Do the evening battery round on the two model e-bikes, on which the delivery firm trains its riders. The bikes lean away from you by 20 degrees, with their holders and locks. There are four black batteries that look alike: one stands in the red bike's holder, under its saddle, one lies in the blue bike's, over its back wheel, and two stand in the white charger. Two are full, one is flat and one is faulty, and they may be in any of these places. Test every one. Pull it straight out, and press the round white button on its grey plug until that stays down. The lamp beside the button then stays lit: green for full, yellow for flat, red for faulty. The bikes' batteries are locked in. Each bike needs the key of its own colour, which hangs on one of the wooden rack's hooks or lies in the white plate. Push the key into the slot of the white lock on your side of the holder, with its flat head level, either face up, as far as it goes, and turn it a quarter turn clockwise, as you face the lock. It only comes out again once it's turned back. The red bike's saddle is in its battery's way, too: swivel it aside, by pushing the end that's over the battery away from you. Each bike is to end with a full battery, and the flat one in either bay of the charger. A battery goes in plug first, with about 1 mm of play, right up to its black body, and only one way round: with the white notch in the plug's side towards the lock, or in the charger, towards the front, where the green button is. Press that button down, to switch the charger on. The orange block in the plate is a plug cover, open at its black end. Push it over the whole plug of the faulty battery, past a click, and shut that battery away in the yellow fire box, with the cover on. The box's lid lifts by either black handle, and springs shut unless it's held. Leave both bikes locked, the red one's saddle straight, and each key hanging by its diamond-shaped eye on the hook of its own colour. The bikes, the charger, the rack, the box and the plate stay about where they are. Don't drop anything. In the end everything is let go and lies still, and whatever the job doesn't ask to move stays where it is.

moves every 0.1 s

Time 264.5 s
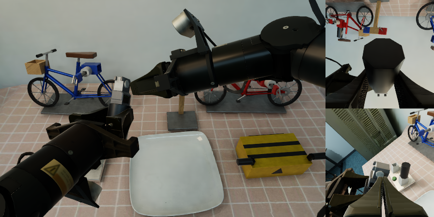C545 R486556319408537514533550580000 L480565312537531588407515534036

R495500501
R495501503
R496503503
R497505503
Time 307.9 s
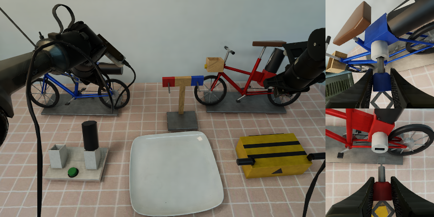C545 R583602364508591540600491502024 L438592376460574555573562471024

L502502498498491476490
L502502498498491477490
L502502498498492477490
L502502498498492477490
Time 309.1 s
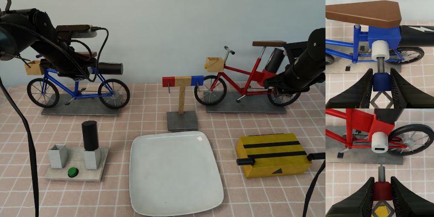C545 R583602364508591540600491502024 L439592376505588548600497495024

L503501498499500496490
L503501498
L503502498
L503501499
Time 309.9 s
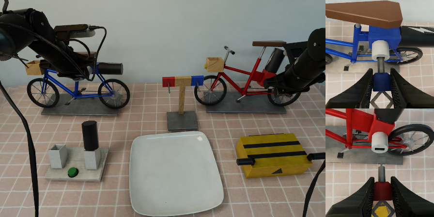C545 R583602364508591540600491502024 L439592376506588548600495496024

L502501499
L502501499
L501501499
L500500496
L500499493
L500498491
L500498489
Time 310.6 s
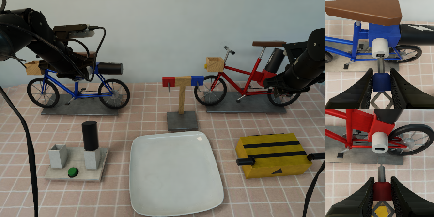C545 R583602364508591540600491502024 L439592375507588547600494496024

L500498489
L500498490
L500497490
L500497490
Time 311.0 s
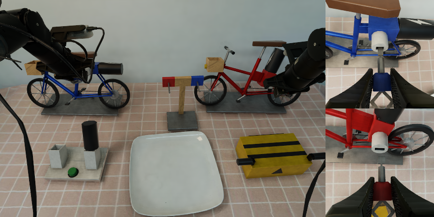C545 R583602364508591540600491502024 L439591371507588546600494496024

L499498493
L499495494
L499492494
L499492495
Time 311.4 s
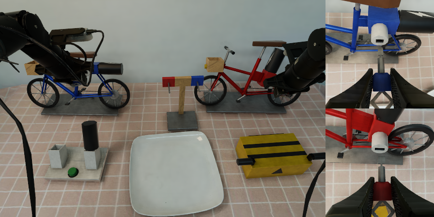C545 R583602364508591540600491502024 L439592369507589545600494496024

L499493498
L499494500
L499494501
L499494501
L499494501
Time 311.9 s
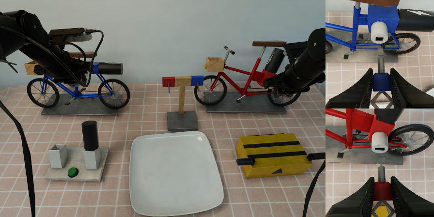C545 R583602364508591540600491502024 L439591368507589545600494496024

L499495501
L499496502
L499498502
hold
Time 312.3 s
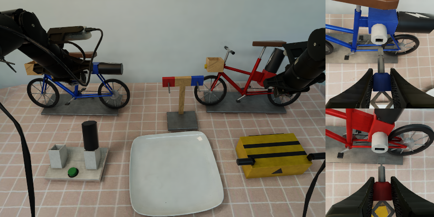C545 R583602364508591540600491502024 L439590368507588547600494496024

hold
hold
hold
R497493488500497498490
R495487476500494496490
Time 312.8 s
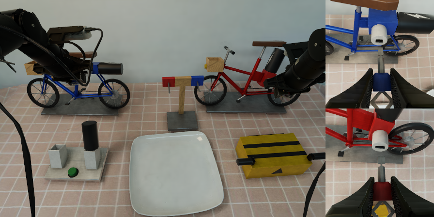C545 R583601362508591540599490503024 L439590368507588547600494496024

R490486475500487492490
R487489480500482489490
R485493485499479486490
R485495487499478485490
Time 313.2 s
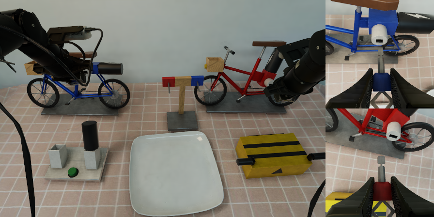C545 R578597355510591541596479521024 L439590368507588547600494496024

R486495488500478485490
R487495488500478485490
R487495489500478485490
R487495490500478485490
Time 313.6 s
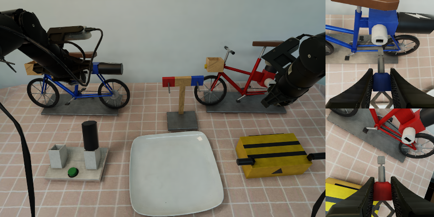C545 R573595351514589544583465544024 L438590368507588547600494496024

R487495490500478485490
R487495491500478485490
R487496491500479485490
R487496492500479485490
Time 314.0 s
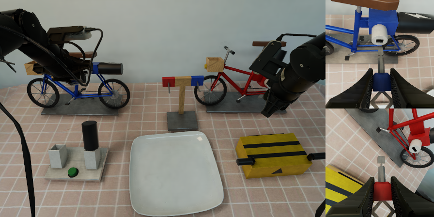C545 R569594348517587547564454562024 L438590368507588547600494496024

R487497493500478485490
R487497494501478485490
R487497495501478485490
R486497495501478485490
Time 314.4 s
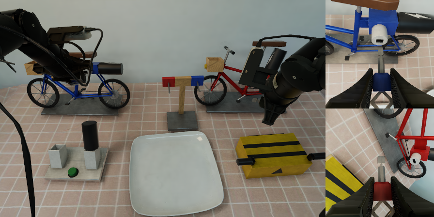C545 R564593346518584552539446574024 L438590368507588547600494496024

R485497496500479485490
R485498497500479485490
R485498498501479485490
R485498498501479484490
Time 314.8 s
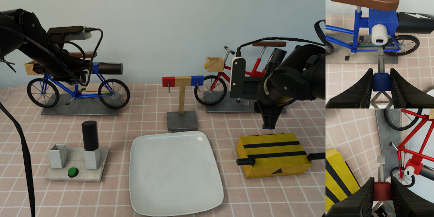C545 R559592345518581556511441580024 L438590368507588547600494496024

R483499499501478484490
R482499499501478484490
R481499500501479484490
R481499501501479484490
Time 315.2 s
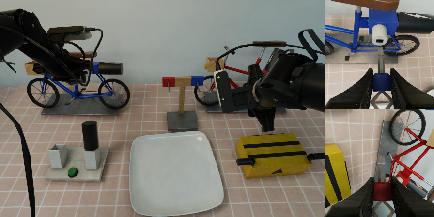C545 R552591344516577562482441579024 L438590368507588547600494496024

R480500502501479484490
R479502502501479484490
R477505502501479483490
R477506502501480483490
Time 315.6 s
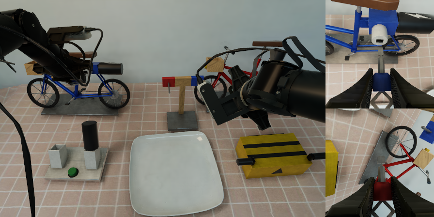C545 R545590345513573567455444570024 L438590368507588547600494496024

R476507503501480483490
R475507503501480483490
R473507503501479482490
R472506503501479482490
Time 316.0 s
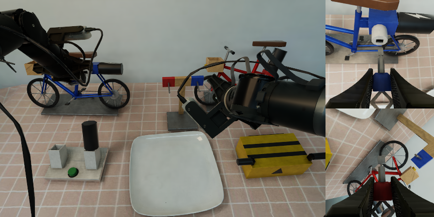C545 R537592345510570570431454556024 L438590368507588547600494496024

R470505504502480483490
R469505504503480483490
R468506504503480484490
R467506503503480483490
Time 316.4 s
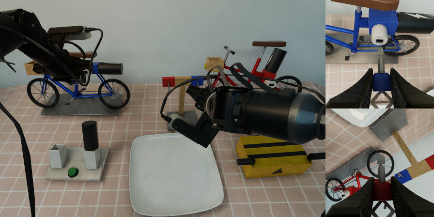C545 R527593345505567574414466537024 L438590368507588547600494496024

R466506502504480483490
R465506501504479483490
R465507500504479483490
R464508500504480483490
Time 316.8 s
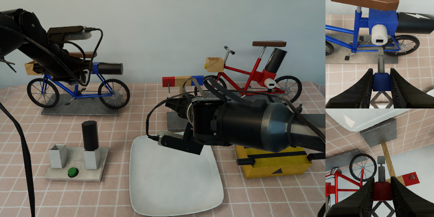C545 R515595345499564577403481514024 L438590368507588547600494496024

R463509499505480483490
R463509499505480483490
R470510508504484486490
R479510516503489490490
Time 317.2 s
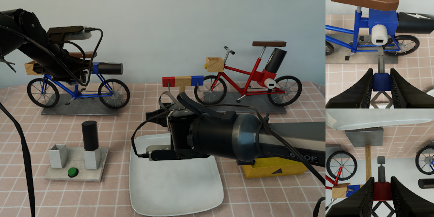C545 R504598345492562578400496493024 L438590368507588547600494496024

R486509520502493493490
R494506516502496495490
R499505516501498497490
R501505516
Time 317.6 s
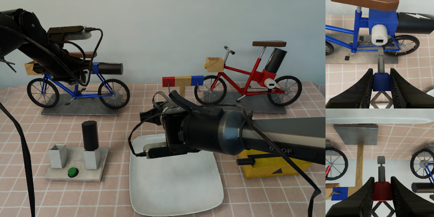C545 R500600349489561578401499487024 L438590368507588547600494496024

R502505516
R503505515
R503504514
R502504514
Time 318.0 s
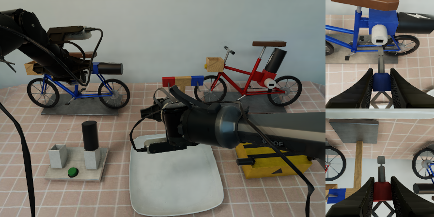C545 R500601352489561578401500486024 L438590368507588547600494496024

R502504513
R502505511
R503505508
R503504505
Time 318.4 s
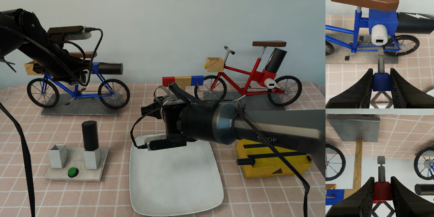C545 R501601354489561579401500486024 L438590368507588547600494496024

R503503504
R503503504
R503503504
R502502504
R502501502
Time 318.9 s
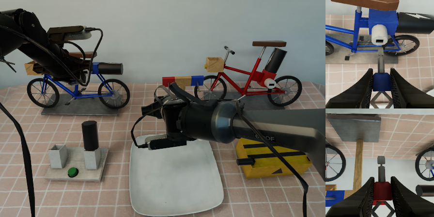C545 R501602355490561579401501487024 L438590368507588547600494496024

hold
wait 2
R501501503
R502501506
R502501508
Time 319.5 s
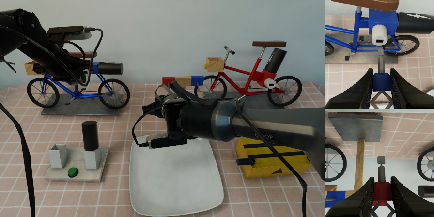C545 R502602356491561579401501487024 L438590368507588547600494496024

R502501509
R501501507
R500501504
hold
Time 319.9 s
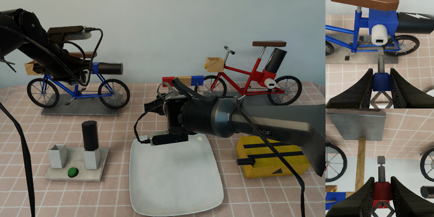C545 R502603359491561579401501487024 L438590368507588547600494496024

hold
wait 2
R500500503
R500501506
R500501508
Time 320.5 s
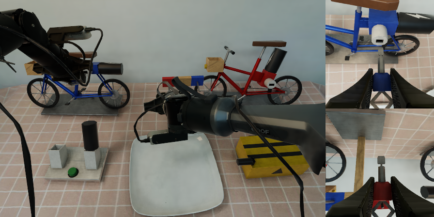C545 R502603360490561579401501487024 L438590368507588547600494496024

R500502509501500499490
R500503509
R499504508
R500503508
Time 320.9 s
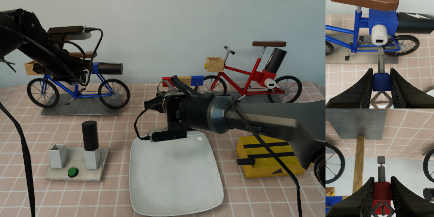C545 R502604362491561579401501488024 L438590368507588547600494496024

R500503508
R500504507
R500506505
R499504503
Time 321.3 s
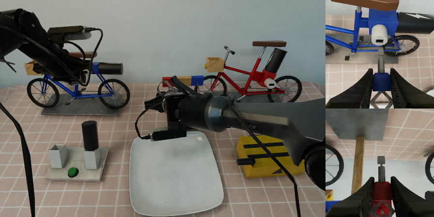C545 R502606364491561579401502487024 L438590368507588547600494496024

R499502502
R500500501
hold
hold
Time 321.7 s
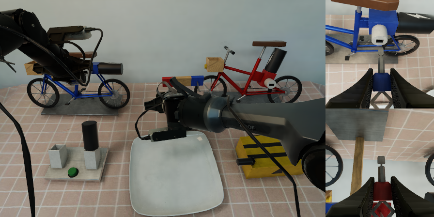C545 R502607364491561579401502487024 L438590368507588547600494496024

R500499500500500501528 L502496488500503503490
R500499500500500500528 L504493476500507505490
R501499500500500500522 L508494475500513510490
L511497480500517514490
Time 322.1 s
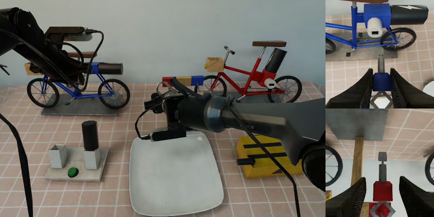C545 R502607364490561579401502487049 L440587363506588547599500488024

L512501486499519516490
L512503487499520517490
R501494493 L511503486499520517490
R502489486 L510502485499520517490
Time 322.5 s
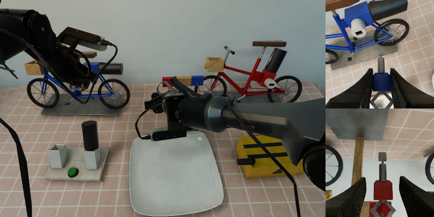C545 R502606364490561579401502487049 L444587360500588548592518466024

R503483476 L510501486499520517490
R503479468 L509501487499520517490
R512474472500503502500 L509501488498519516490
R521470478500506504500 L508501488498518516490
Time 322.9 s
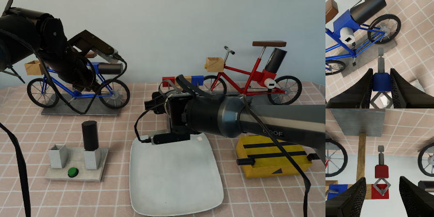C545 R503598356489560579401500487049 L448586358496587549578533447024

R522475486500506504500 L506502489498514513490
R527477494500507505500 L505502490498513511490
R533478500501509505500 L505502490498512511490
R538476504501510506500 L505502490498512511490
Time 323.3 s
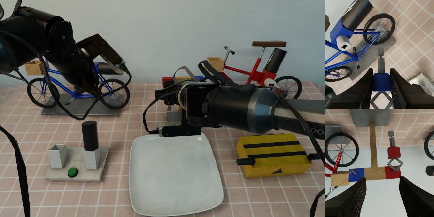C545 R511588355491558581400494494049 L450586356493586550565542436024

R529482503501508505500 L504502491498509508490
R529483501500508506500 L504502492498509508490
R532483500500509506500 L504502492499510510490
R538480500501510507500 L506502492499512511490
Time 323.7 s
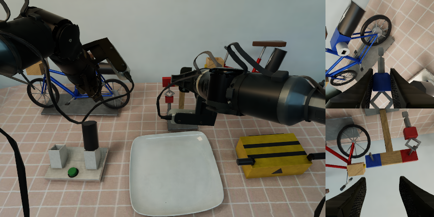C545 R521581357495555583401487502049 L452585355491585551553548430024

R529484500501508505500 L504503493498509509490
R530485498501508506500 L504502493498509509490
R533485497500509507500 L505502493498510509490
R539483496501510508500 L506502493499512511490
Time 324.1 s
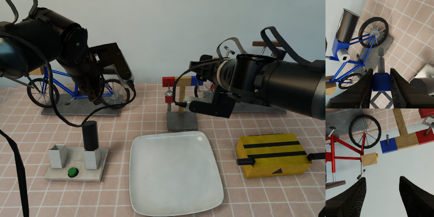C545 R531574357499553585403480511049 L454585355489584553540552425024

R529487497500508506500 L504502494499509509490
R530489495500508506500 L505502494499509509490
R534489494500509506500 L506502495499510509490
R541487493501510507500 L508502494498512511490
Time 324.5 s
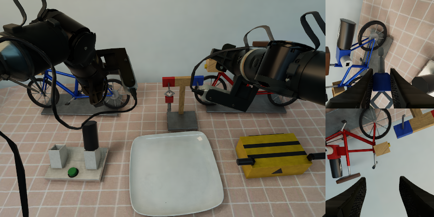C545 R542569356503552586406473520049 L457585354488583555526556421024

R531491494501508505500 L505503495498509509490
R531494493500508506500 L505504495498509509490
R533495491500509507500 L506504496499510510490
R540494490500511508500 L508504496499511511490
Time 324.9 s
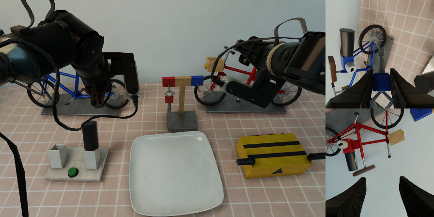C545 R554566354509551586410468529049 L459584354487581557512558419024

R529495492500508507500 L506505496498509509490
R529499491500509507500 L507506496498509509490
R532502489499510507500 L508507496498510511490
R539503487499512508500 L511508497498511512490
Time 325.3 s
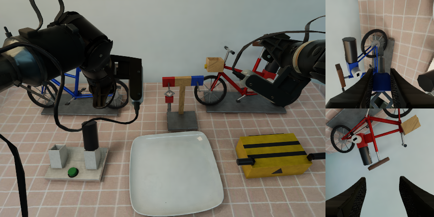C545 R565564351516551584416462539049 L463583354487580559497559420024

R529502490499509507500 L507509497497508510490
R529505489499509507500 L507509498497508510490
R531509488499510507500 L509507498498510511490
R538511485498512508500 L512506499499512512490
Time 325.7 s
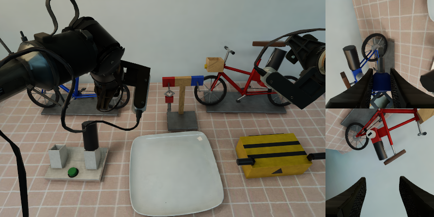C545 R577565348523553582424457549049 L466584353486579560483558420024

R527509489498509506500 L509505499499509509490
R526510488498509507500 L510506499499509510490
R528513486498510507500 L513506500499510511490
R535516482498513508500 L516506500499512512490
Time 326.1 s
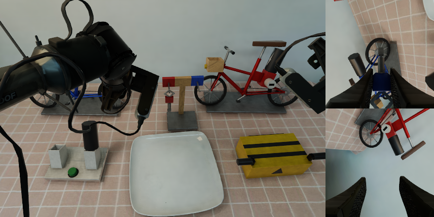C545 R588568344529556577434453559049 L471585353486577562468556424024

R523512487498509506500 L510506499499508509490
R510507493499505504500 L513506499499510511490
R501503498 L519507500500513514490
R499502499 L526509499500517518490
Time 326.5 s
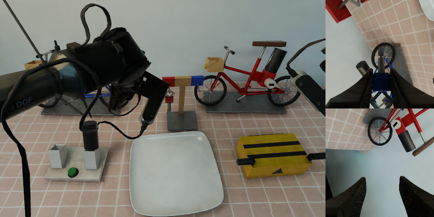C545 R592570341532558575439452563049 L477585354486575565452553430024

R499502499 L529510498500519519490
R499502499 L531510498500519519490
R499502499 L531510498500519519490
R499502499 L533511497501519519490
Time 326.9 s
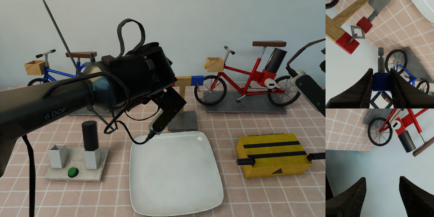C545 R592570341532558575439452563049 L488587354489571569429543444024

L533512496502519520490
L535513494502518520490
L536513493502518519490
L537513492502518519490
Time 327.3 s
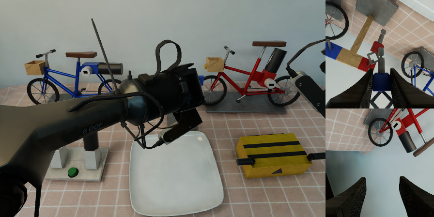C545 R592570341532559575440452564049 L501590352492567574412530463024

L537513491503519519490
L537514489504518520490
L537514488504518519490
L525511491503512514490
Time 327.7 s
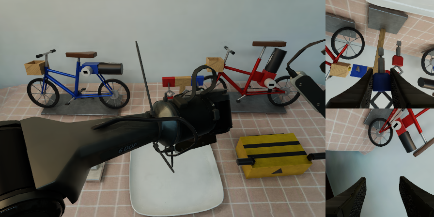C545 R592570341532559575440452564049 L515594348497563577402515485024

L525511492503512514490
L525512494503512515490
L521511495503511513490
L512511505502507510490
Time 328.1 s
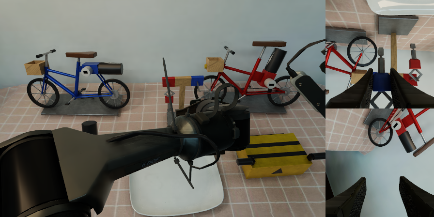C545 R592570341532558575440452564049 L523597346501561579400504497024

L505510514502503507490
L502509518501502505490
L499508515501501504490
L497507514501501504490
